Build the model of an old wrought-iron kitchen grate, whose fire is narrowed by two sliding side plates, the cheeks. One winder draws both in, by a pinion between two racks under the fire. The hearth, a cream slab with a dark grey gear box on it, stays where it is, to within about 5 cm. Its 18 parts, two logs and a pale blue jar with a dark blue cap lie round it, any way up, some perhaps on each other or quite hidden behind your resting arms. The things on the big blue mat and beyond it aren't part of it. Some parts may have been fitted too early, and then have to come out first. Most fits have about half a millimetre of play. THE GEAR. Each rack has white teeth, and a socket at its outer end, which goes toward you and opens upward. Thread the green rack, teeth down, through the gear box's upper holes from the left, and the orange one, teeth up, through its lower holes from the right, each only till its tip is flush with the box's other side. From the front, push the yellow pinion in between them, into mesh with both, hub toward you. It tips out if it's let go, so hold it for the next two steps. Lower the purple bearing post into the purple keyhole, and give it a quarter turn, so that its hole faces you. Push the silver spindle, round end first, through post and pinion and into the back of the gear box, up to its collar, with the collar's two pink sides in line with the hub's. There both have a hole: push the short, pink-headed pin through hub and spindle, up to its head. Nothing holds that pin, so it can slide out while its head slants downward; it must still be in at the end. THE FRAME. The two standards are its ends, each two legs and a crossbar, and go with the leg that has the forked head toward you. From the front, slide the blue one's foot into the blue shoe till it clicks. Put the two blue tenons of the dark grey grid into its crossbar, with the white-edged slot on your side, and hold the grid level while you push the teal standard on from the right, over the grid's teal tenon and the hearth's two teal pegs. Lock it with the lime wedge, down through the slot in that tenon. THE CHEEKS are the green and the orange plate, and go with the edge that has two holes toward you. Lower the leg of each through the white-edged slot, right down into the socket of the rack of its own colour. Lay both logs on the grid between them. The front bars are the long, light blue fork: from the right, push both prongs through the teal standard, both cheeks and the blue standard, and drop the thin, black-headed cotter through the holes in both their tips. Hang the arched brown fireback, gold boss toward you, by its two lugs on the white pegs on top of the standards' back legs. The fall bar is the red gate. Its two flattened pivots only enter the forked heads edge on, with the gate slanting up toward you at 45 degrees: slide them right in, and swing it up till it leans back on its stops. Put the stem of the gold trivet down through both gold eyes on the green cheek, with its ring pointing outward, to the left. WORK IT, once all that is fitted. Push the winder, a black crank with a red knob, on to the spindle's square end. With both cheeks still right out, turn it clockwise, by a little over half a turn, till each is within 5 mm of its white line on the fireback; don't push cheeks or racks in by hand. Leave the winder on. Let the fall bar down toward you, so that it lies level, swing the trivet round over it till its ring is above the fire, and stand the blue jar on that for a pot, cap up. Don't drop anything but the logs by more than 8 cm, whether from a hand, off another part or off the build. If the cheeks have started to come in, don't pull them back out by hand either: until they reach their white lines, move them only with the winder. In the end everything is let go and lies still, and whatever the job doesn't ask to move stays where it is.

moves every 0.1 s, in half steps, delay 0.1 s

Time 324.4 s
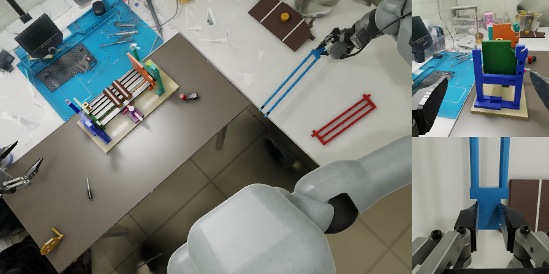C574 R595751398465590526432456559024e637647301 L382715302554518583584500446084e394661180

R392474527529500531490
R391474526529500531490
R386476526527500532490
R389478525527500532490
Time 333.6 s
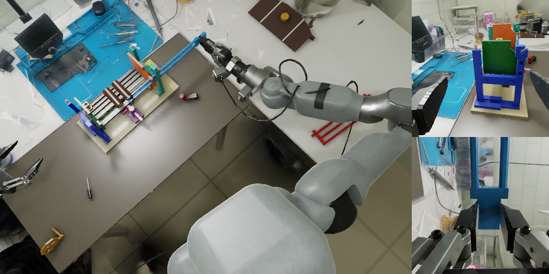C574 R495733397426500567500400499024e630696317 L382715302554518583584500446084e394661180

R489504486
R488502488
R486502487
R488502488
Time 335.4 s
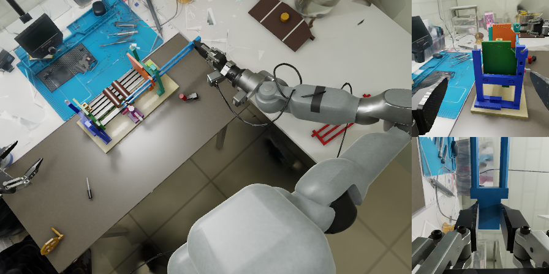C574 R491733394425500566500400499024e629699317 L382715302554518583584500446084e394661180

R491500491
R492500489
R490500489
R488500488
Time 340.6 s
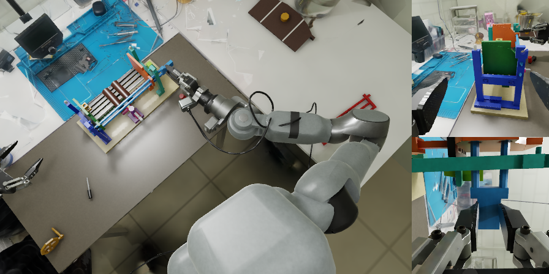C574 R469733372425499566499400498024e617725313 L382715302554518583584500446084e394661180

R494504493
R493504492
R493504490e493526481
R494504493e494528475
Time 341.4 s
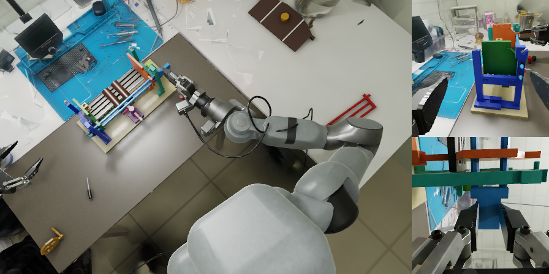C574 R467733369425499566500400499024e615731309 L382715302554518583584500446084e394661180

R497504496e495526473
R502504501
hold
hold
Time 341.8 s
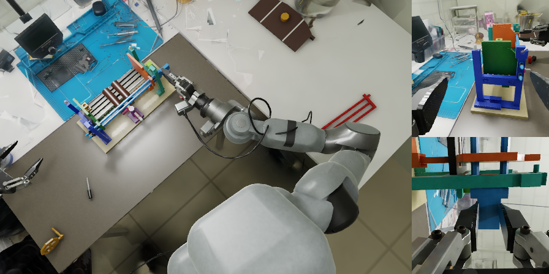C574 R466733369425499566500400499024e614734306 L382715302554518583584500446084e394661180

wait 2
R500504500498500499524
R500502500498500499524
R500502500500500500520
R500494500502500501506
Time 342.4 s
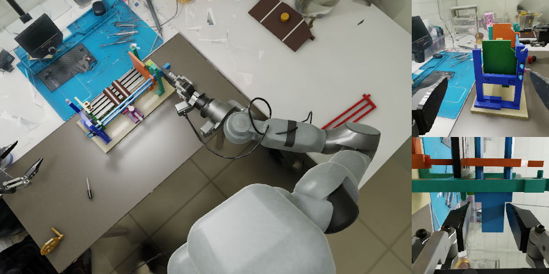C574 R466734369425501566499400500043e614734306 L382715302554518583584500446084e394661180

R500496500
hold
hold
R506496496
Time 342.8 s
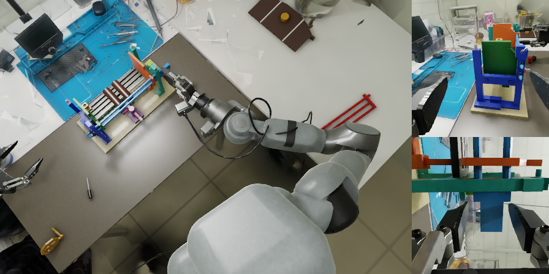C574 R466734369425500566499400500046e614734306 L382715302554518583584500446084e394661180

R513496491
R520496485
R523496484e519506469
R520496485e515512463
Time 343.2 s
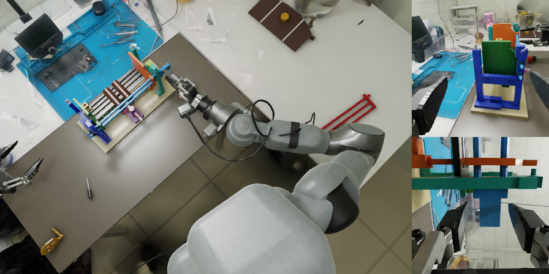C574 R469733366424500565499400499046e616733305 L382715302554518583584500446084e394661180

R512498493
R509498495
R510498493
R513498491e507510470
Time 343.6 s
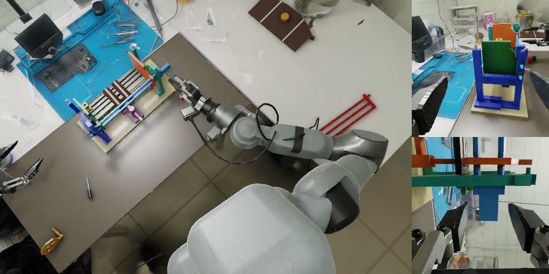C574 R471733364424500565499400500046e619734300 L382715302554518583584500446084e394661180

R514496493e507514466
R514500493
R511498496
R505498498
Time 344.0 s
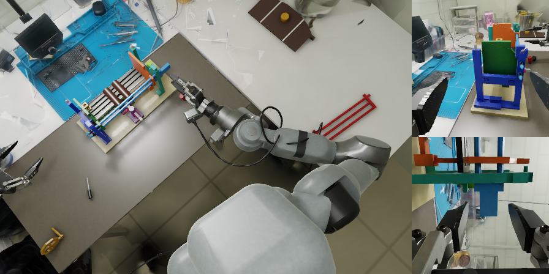C574 R473734363424501566499400500046e620735296 L382715302554518583584500446084e394661180

R502496501e499508488
R501496503e496508489
hold
hold
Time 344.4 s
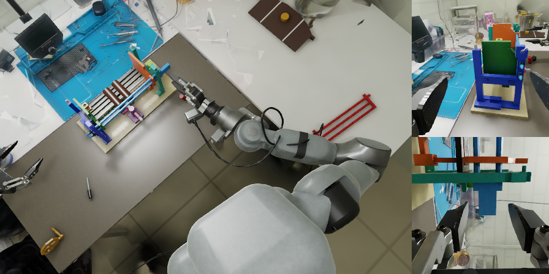C574 R474733362425500566499400500046e620736295 L382715302554518583584500446084e394661181

hold
Le499476522
Le498454541
L501506498e500458538
L499506497
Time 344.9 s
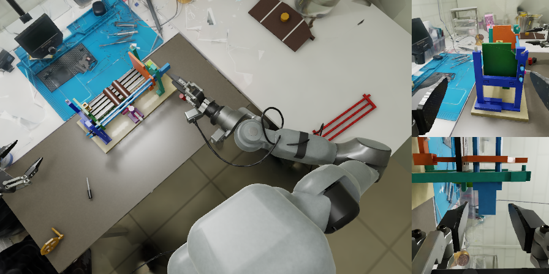C574 R474733363425500566499400500046e620736294 L382715302554517583584500445084e394657184

L497496501
L496490503
L497494501
hold
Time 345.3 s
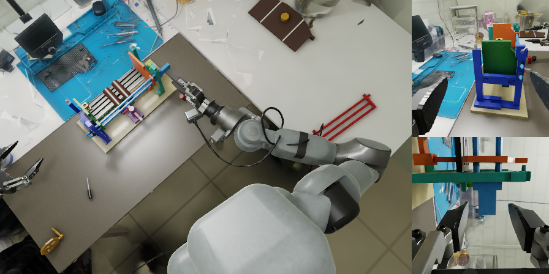C574 R474733363425500566499400500046e620736294 L382715302553518583584500446084e394655185

hold
hold
hold
hold
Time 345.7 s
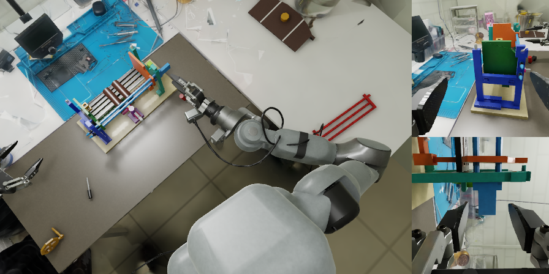C574 R474733363425500566499400500046e621736294 L382715302553518583584500446084e394654186

hold
R517488506491492500535 L510514489496492503486
R533478511479482501535 L520528476491484505486
R558452527473476501524 L537540458486474502490
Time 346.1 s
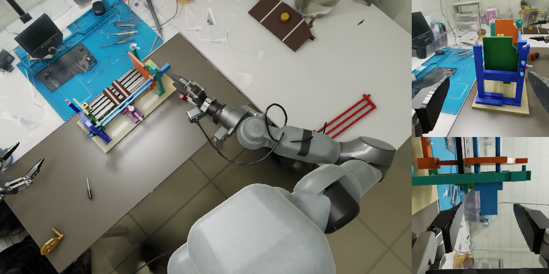C574 R475732362421504561500400506065e624731295 L383718301549521584586501449076e396653182

R573442534464470501507 L548548449484468501500e554500375
R574436541453470502500 L563556437482464500500e561440420
R571450546441472503500 L569566428479458503500
R543470544434484505500e513408539 L572578417473456505500
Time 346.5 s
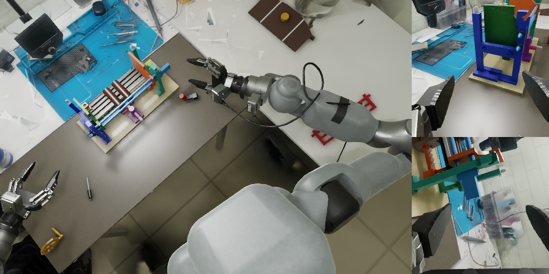C574 R487722366408519536497409541080e637707300 L389729290525533591596500474070e406646165

R521492545429498505500e496412556 L579586415473456501500e547422502
R506502529428496504500 L573576428476460500500e531464490
R504504529428494504500 L565564440480464500500
R512494536438492506500 L554552450482470500500
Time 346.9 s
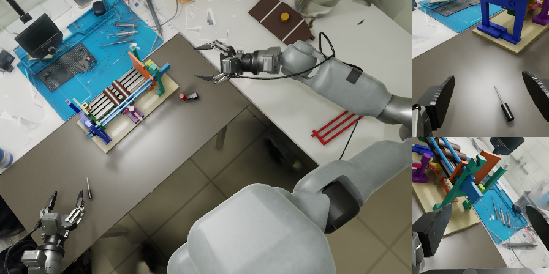C574 R491720370405529515495444583080e636695309 L400745275494550587600503505070e414630166

R513482533443488513500 L550548455485474500500
R516482536451490510500 L538538465487482499500e498524477
R517484534458492509500 L533534471490486498500e496530470
R514484526469494510500 L517518483496488500500
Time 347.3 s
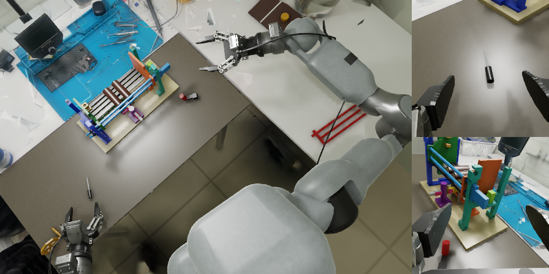C574 R493718373403525494489481597080e628706314 L408754266479558579597506522070e414631166

R510492522475494506500 L520518485496490498500
R508494517480494504500 L511510490
R507494519485498504500 L509506495
R505498513490500502500 Le504506486
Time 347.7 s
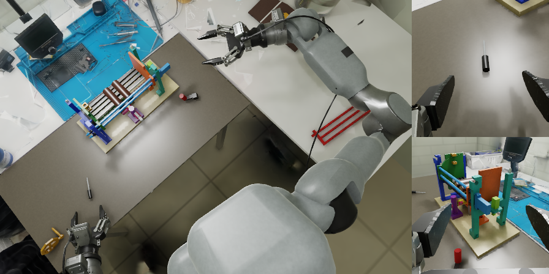C574 R495716376403518485484497599080e623711318 L410756264475560576596506528070e413634164

R501500507 Le504506486
R501500503
hold
hold
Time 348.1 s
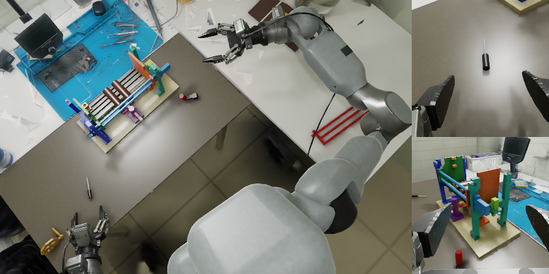C574 R495716377403517484484499599080e622712318 L410756264474560576596506528070e413634162

hold
hold
hold
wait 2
L495510515496500498472
